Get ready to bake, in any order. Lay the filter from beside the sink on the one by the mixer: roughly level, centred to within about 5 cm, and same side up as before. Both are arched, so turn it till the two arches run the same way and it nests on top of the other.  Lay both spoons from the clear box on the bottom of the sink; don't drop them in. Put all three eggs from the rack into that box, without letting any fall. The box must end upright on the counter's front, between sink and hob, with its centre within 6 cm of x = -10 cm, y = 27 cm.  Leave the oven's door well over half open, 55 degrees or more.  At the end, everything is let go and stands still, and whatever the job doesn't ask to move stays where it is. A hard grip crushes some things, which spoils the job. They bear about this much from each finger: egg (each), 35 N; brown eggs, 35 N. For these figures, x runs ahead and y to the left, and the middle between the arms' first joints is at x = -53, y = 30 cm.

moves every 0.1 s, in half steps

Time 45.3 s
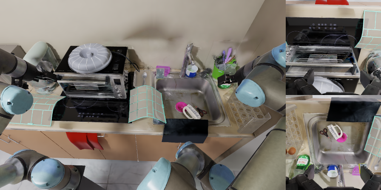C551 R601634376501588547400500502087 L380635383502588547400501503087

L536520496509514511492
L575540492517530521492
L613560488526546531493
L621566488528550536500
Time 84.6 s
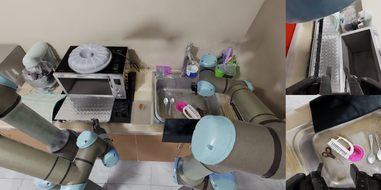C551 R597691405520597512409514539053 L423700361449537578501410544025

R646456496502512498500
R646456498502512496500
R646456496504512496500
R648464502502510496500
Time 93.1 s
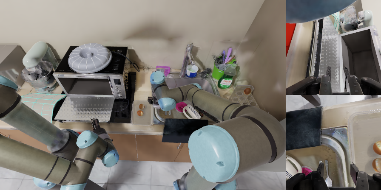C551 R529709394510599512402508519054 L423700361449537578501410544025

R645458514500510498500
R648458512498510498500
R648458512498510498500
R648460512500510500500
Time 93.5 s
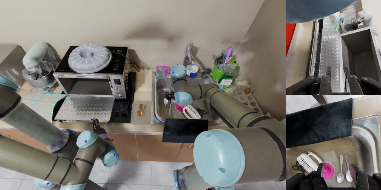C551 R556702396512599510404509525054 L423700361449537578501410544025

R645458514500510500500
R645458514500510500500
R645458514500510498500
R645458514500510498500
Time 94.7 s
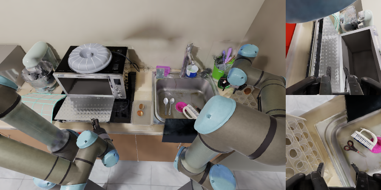C551 R636680404516598507411512543054 L423700361449537578501410544025

R649474522500506500500
R643492525
R639504529
R611512526
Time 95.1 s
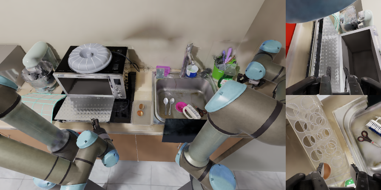C551 R662679409517598507412512545054 L423700361449537578501410544025

R589510523
R543506512
R520502507
hold
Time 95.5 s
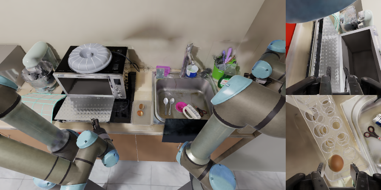C551 R670680411517598507412512545054 L423700361449537578501410544025

hold
R504522502
R510546503
R512564503
R512562503
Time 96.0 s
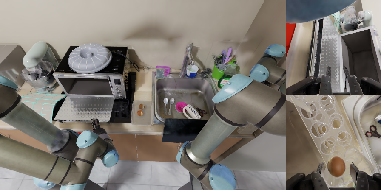C551 R672687411517598507412512545054 L423700361449537578501410544025

R508548502
R506536502
R502518500500498500487
R502508500500498500487
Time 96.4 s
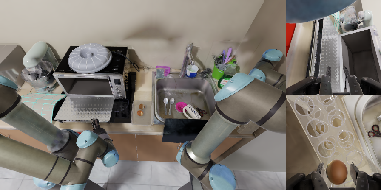C551 R673693412517598507411512545048 L423700361449537578501410544025

R500502498500498500487
hold
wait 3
R498482498
R494466498
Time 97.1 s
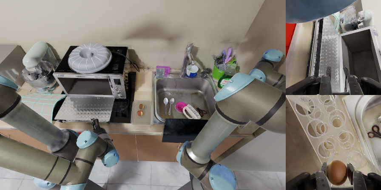C551 R672692411516598507411512544041 L423700361449537578501410544025

R490436495
R486420495
R448422489
R413438483
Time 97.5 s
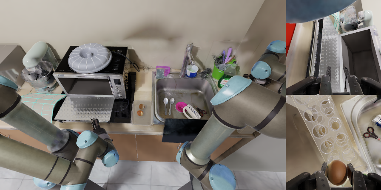C551 R667679410516598507411512544041 L423700361449537578501410544025

R371472477
R359494477
R349514474
R351514474500498500500
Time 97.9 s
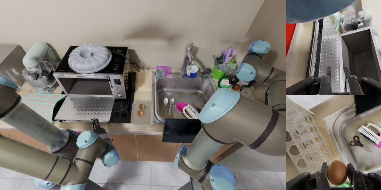C551 R641678405516598507411512544041 L423700361449537578501410544025

R351520474500494500500
R351522474500492500500
R353530472500490500500
R353532472500490502500
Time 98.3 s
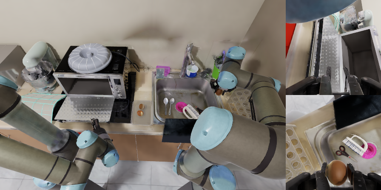C551 R614683400516598508409511539041 L423700361449537578501410544025

R353536472500488502500
R353534472502488502500
R353536472502488500500
R355536470502490500500
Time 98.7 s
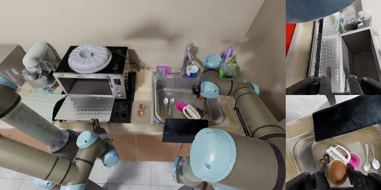C551 R587689395514599509406510533041 L423700361449537578501410544025

R355536470500488502500
R355536470500488502500
R353536472500488502500
R353538472500488500500
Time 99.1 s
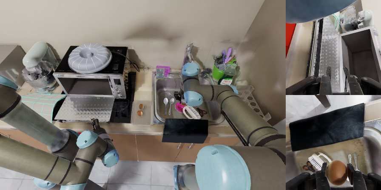C551 R561696390512599511404509526041 L423700361449537578501410544025

R353538472500488502500
R353538470500488502500
R353538470500488502500
R353538470500488502500
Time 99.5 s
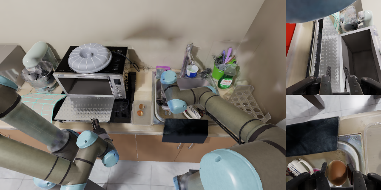C551 R538702385510599511402508519041 L423700361449537578501410544025

R355536472502488500500
R353536472502490502500
R363548477502490500500
R375562480500492502500
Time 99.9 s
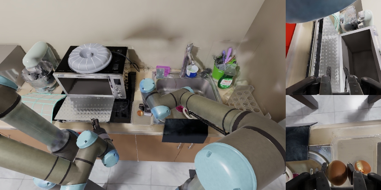C551 R509710380508599513401507512041 L423700361449537578501410544025

R407564487
R434558493
R468532498
R486516499
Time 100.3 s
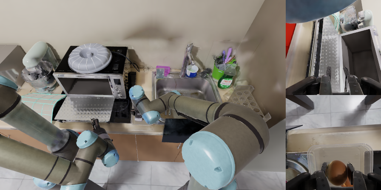C551 R498719378508599513401507510041 L423700361449537578501410544025

hold
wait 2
R500522500500502498500
R500542500
R500556498
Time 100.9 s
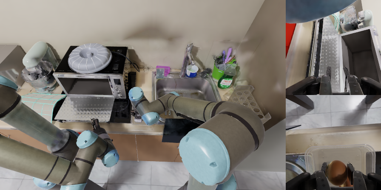C551 R498724378509599513401507511041 L423700361449537578501410544025

R500554498500502500500
R500542498
R500530498
R500514500
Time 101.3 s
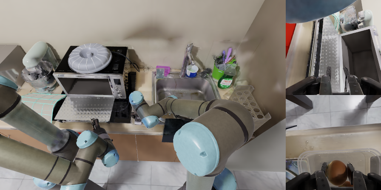C551 R498730378509599513401507512041 L423700361449537578501410544025

R500506498
hold
hold
R502502498500500500515
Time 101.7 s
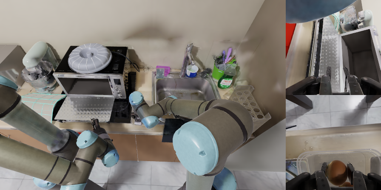C551 R498731378509599513401507512041 L423700361449537578501410544025

R502502498500500500515
R502474498500500500515
R502444500
R514404497
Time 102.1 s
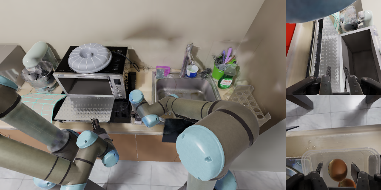C551 R498725378509599512401507512056 L423700361449537578501410544025

R527388489
R564390469
R593404449
R618420434
